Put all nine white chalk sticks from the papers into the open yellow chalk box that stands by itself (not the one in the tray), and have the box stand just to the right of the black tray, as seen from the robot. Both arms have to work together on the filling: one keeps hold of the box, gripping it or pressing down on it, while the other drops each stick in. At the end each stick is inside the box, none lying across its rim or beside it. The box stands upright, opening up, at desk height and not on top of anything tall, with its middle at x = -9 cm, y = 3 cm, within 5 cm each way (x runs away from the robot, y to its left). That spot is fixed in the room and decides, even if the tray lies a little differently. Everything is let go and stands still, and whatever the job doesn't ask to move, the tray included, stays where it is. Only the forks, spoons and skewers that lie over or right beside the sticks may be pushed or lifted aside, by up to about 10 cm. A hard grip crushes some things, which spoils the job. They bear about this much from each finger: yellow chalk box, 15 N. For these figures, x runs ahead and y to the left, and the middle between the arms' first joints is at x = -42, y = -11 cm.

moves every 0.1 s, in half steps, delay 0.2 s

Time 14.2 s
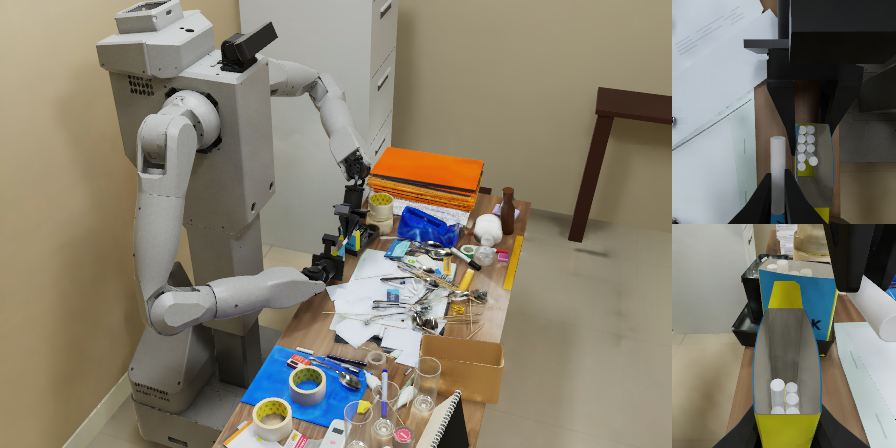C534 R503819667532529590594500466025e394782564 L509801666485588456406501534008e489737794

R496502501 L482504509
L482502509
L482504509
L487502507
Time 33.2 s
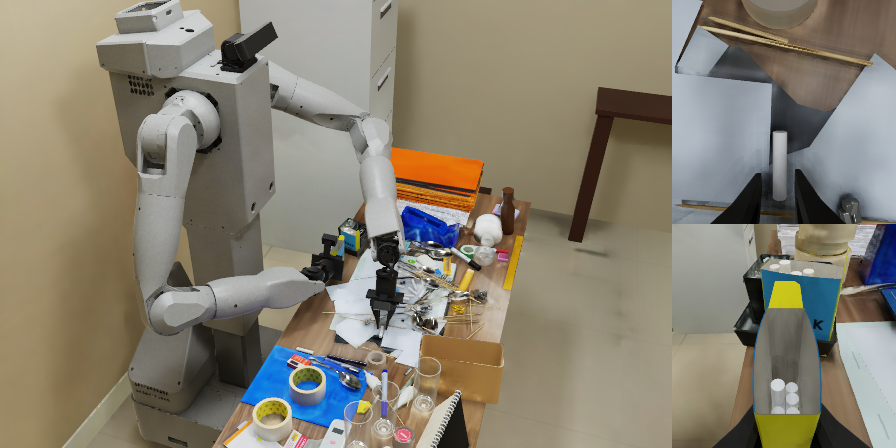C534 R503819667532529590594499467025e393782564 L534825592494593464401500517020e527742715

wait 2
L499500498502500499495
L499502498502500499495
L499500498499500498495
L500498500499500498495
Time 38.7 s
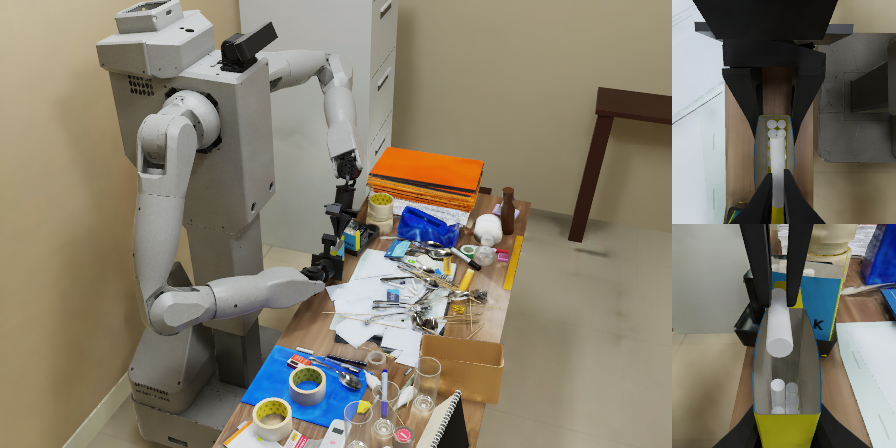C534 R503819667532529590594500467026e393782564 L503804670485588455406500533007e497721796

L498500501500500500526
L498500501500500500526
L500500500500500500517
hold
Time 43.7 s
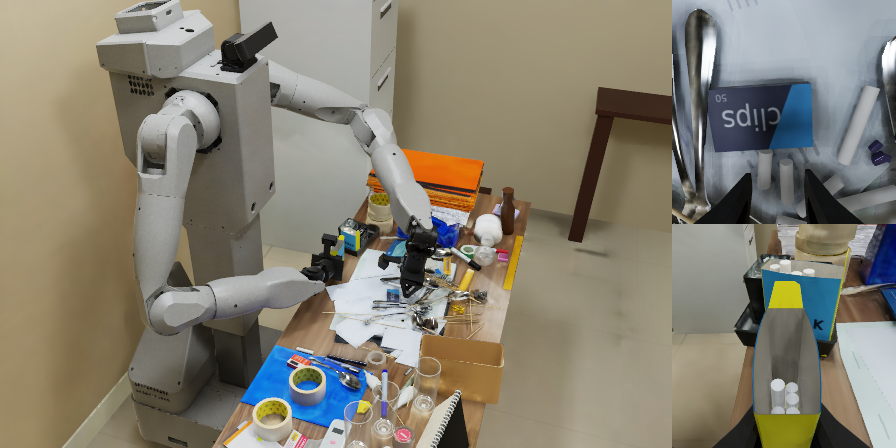C534 R503819667532529590594500467026e393782564 L554824628484599502514500599032e528740725

L497510499
L499504498
hold
hold
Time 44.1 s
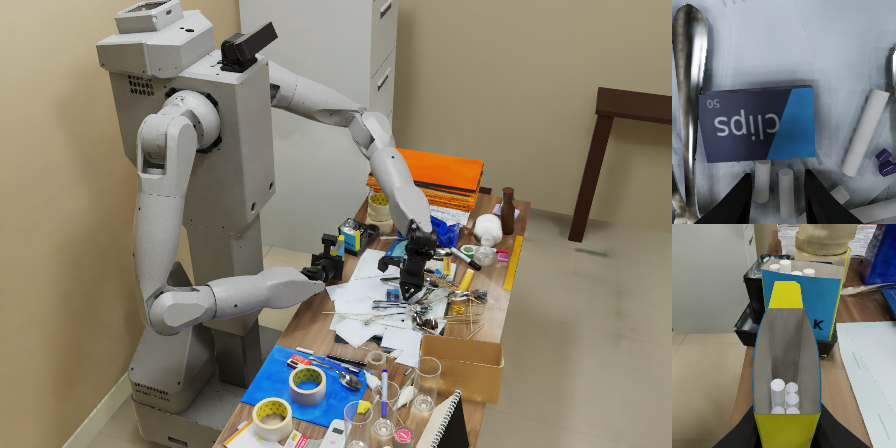C534 R503819667532529590594500467026e393782564 L554826628483599502514500599032e527742724

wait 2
L500500500500502500495
L500500500500502500495
L500500500500500500495
L502500499500500500495
L500500500500500500495
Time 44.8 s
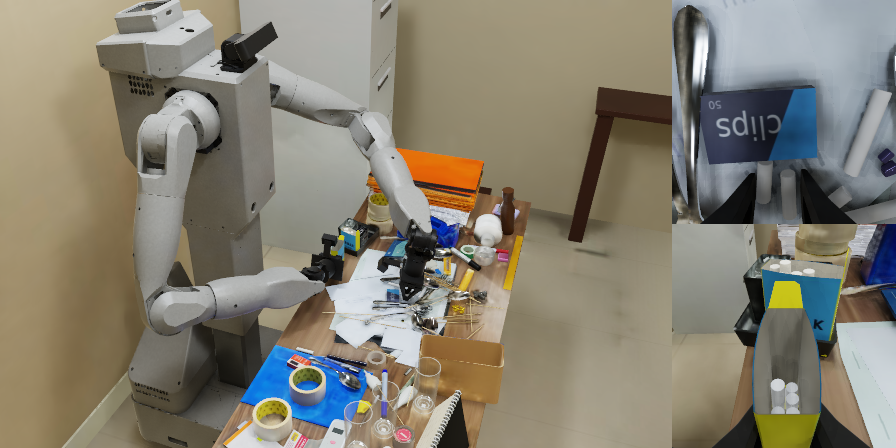C534 R503819667532529590594500467026e393782564 L554826628483599502515500599027e527742724

L500500500500500500495
L500500500500500500495
L500500500500500500495
L500500500500500500495
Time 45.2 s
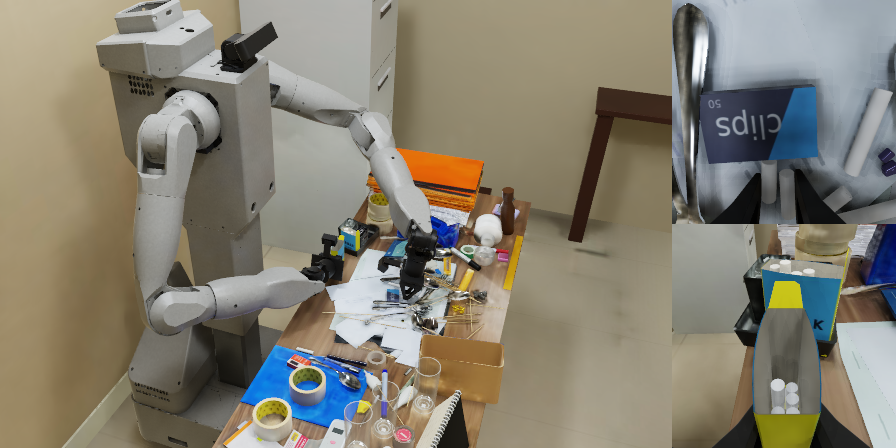C534 R503819667532529590594500467026e393782564 L554826628483599502514500599018e527742724

L500500500500500500495
L500500500500500500495
L500500500500500500508
L499466503500498500500
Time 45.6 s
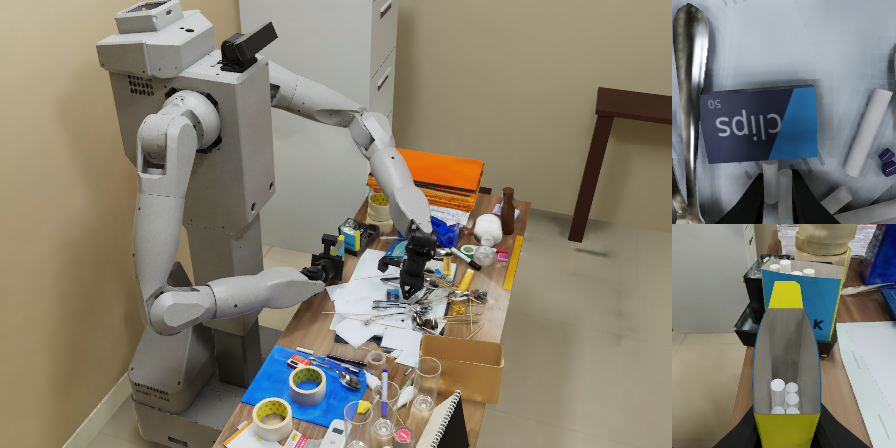C534 R503819667532529590594500467026e393782564 L554826628483599502514500599017e527742724

L497432503500496500500
L488424508497484503500
L493430517495472504500
L484446533496464506500
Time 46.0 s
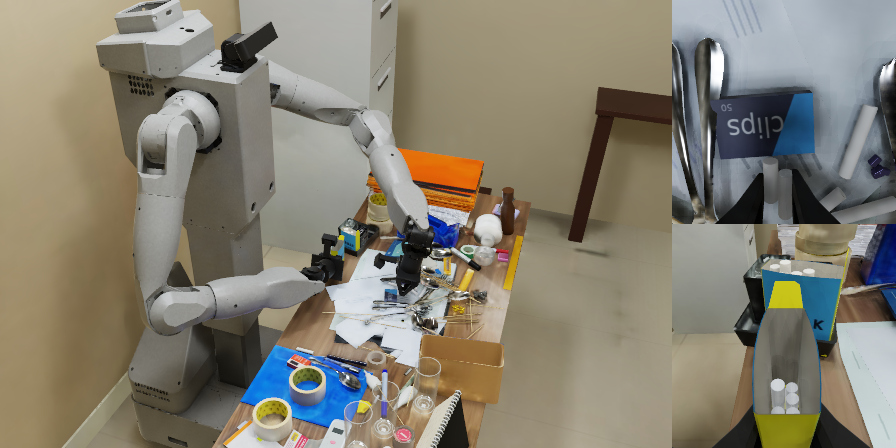C534 R503819667532529590594500467026e393782564 L550817627482598501511501599017e527740728

L476454539496462508500
L465462538497462510500
L465464538497462510500
L463470539495464510500
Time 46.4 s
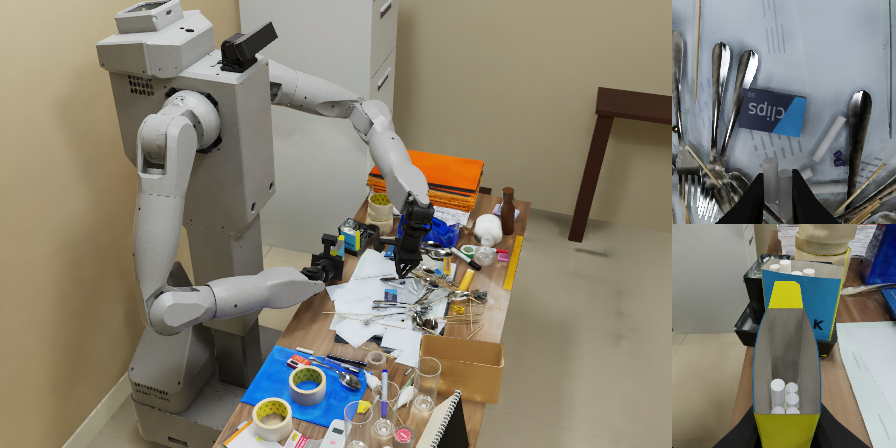C534 R503819667532529590594500467026e393782564 L548807631480598493488505599017e527737737

L462476541495462510500
L459492546495462510500
L452502549495462510500
L449506552497462510500
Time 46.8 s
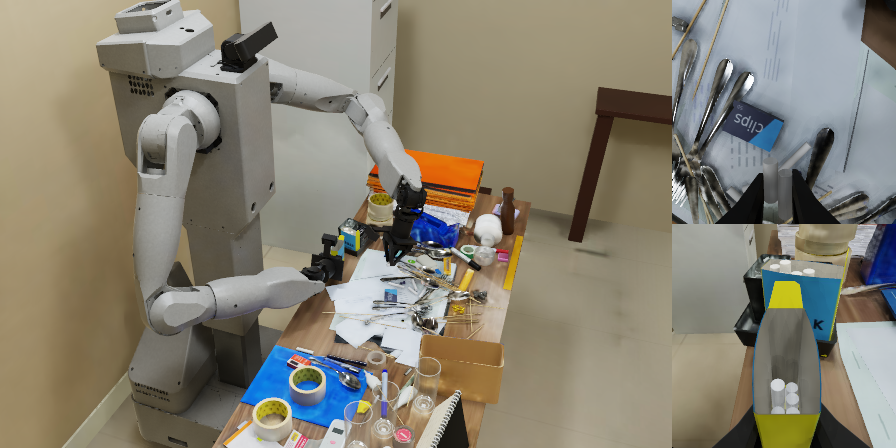C534 R503819667532529590594500467026e393782564 L540801638477596482459507591017e522737751

L447506555498462511500
L451504552495462510500
L452504551495462510500
L449506552498462511500
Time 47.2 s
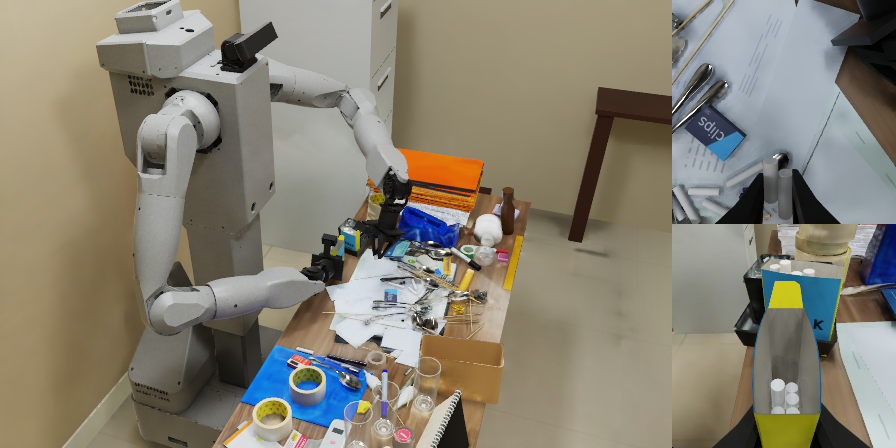C534 R503819667532529590594500467026e393782564 L532801645477594474438507579017e516738764

L447506553498464511500
L446504551497464510500e436504570
L447506553497462510500e434502570
L439510554496460512500e430496572
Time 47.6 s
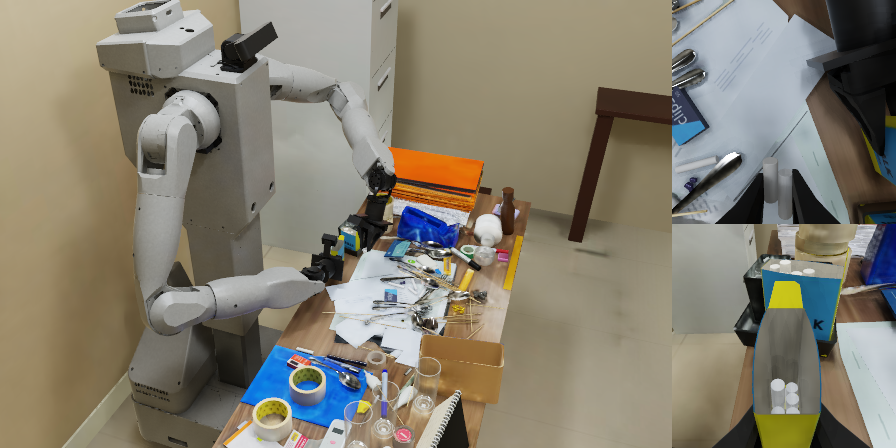C534 R503819667532529590594500467026e393782564 L523801653480591464420506560017e506738777

L428512555497464514500
L443512548500476511500
L451512535502488506500
L467506520
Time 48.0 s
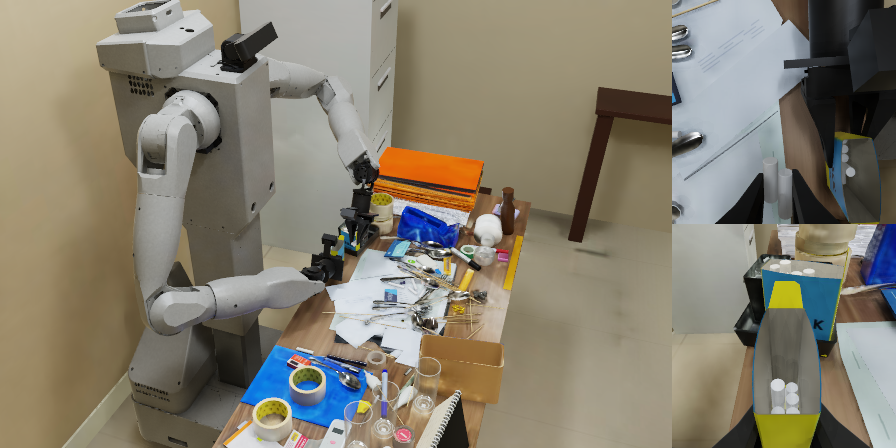C534 R503819667532529590594500467026e393782564 L514801661484589456408503538017e496737788

L470500511
L470502511
L476504511501498504500
L483502511
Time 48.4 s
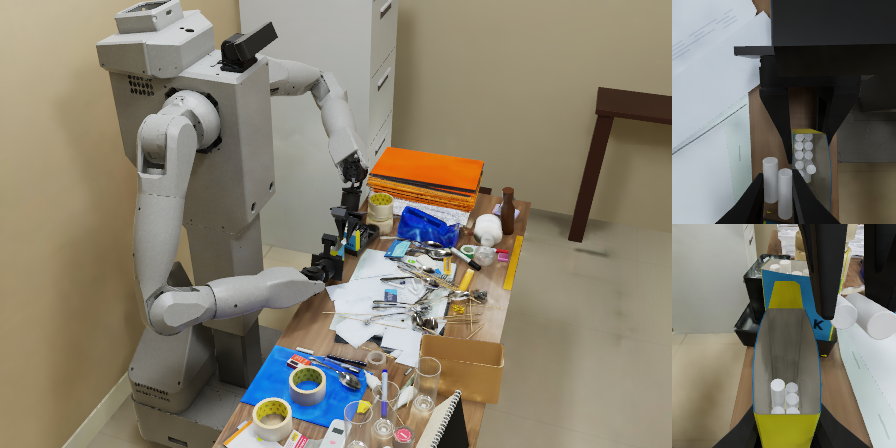C534 R503819667532529590594500467026e393782564 L507802665486589456406502535017e491735793

L484502508
L482502509498498501500
L482502509
L483504511
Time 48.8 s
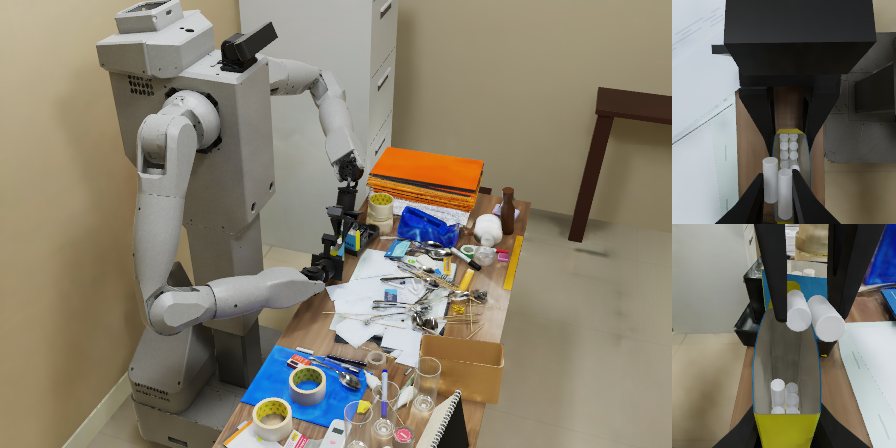C534 R503819667532529590594500467026e393782564 L504803666486589456406502534017e489735795

L491500505
hold
hold
hold
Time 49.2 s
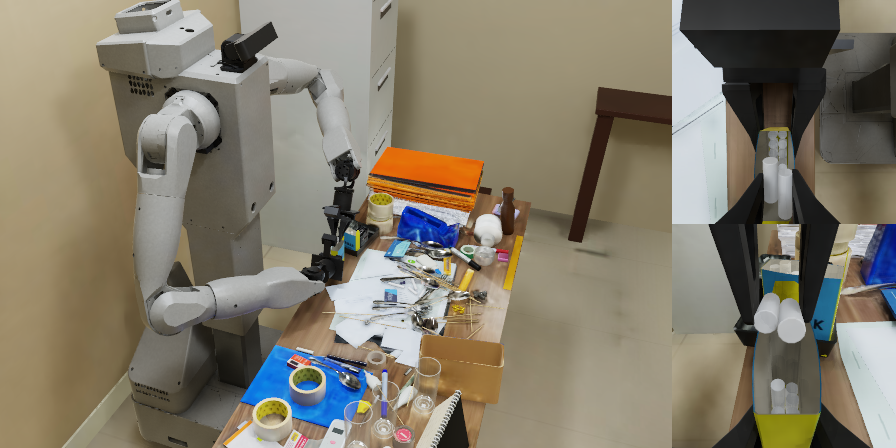C534 R503819667532529590594500467026e393782564 L502803667485589456406501534017e488734796

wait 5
L503498497
L504494494
L505494496
L503496497
L504498499
hold
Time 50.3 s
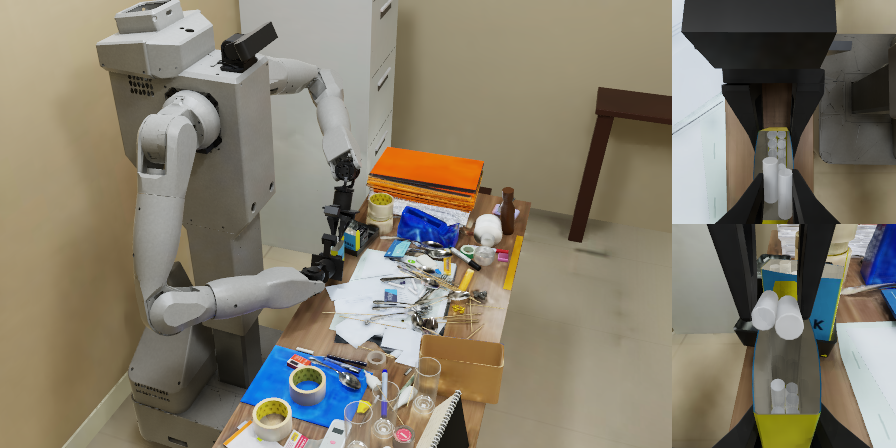C534 R503819667532529590594500467026e393782564 L502803667485588456406501534017e488734796

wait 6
L503498497
L506496494
L505496496
L503498497
hold
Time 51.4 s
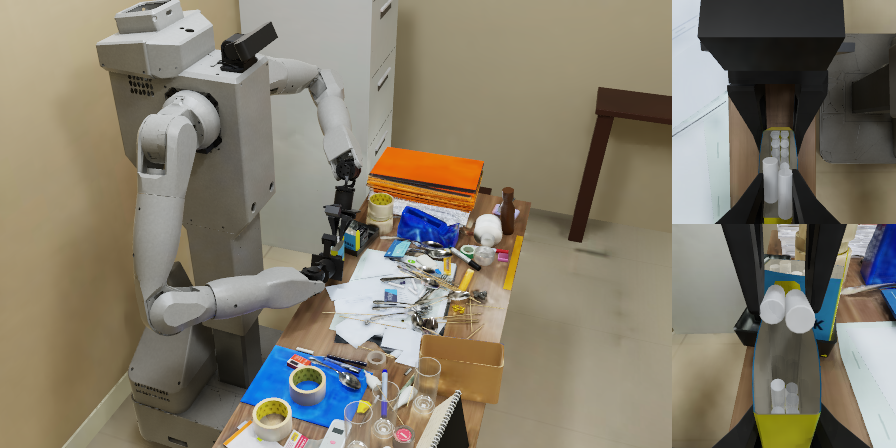C534 R503819667532529590594500467026e393782564 L503802667486589456406501533017e489734796

hold
L500500500500500500514
L500500500500500500507
hold
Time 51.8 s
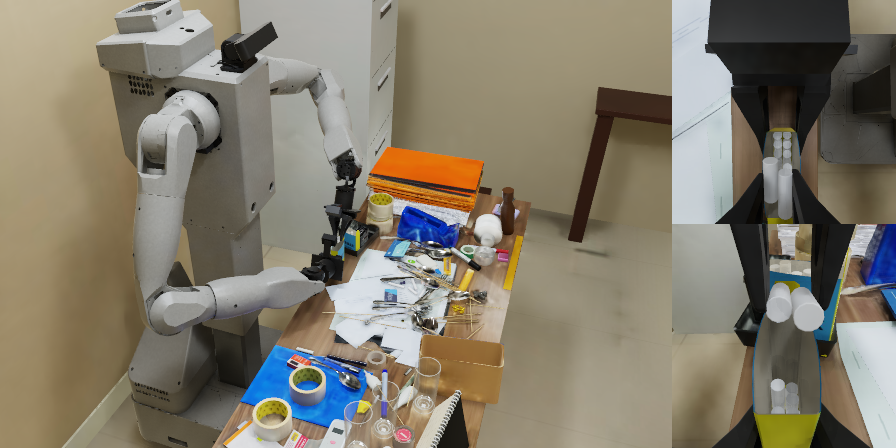C534 R503819667532529590594500467026e393782564 L503802667486589456406501533019e489734795

hold
hold
hold
hold
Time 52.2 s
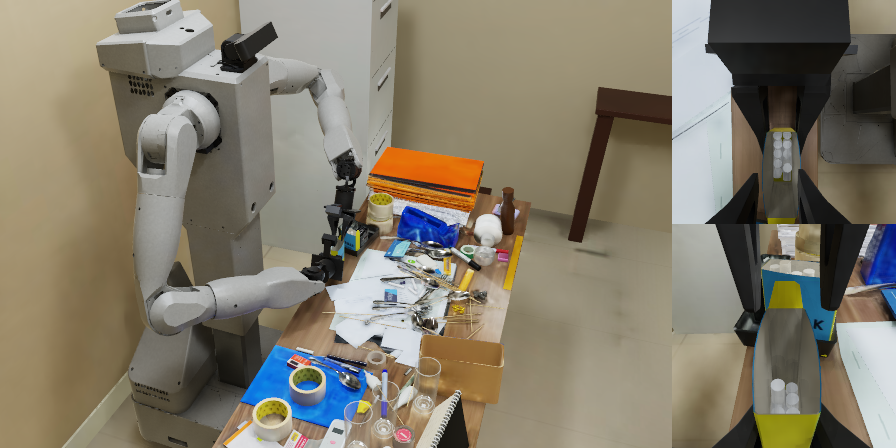C534 R503819667532529590594500467026e393782564 L503802667486589456406501533024e490734795

L517496494501516497500
L534490488504532494500
L560482477502540487500
L560480472500540487500
L554488472500540489500
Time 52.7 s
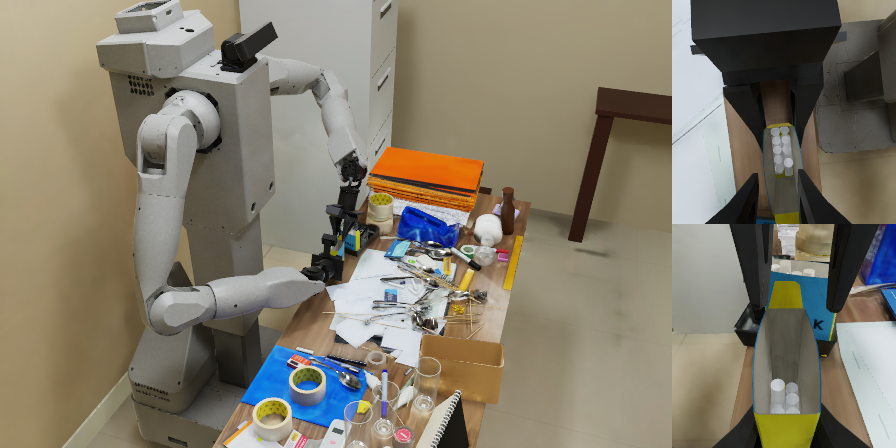C534 R503819667532529590594500467026e393782564 L505802667479590461412500547024e493734792

L547500472501540491500
L544508469501540491500
L544514467501540491500
L543516466501540491500
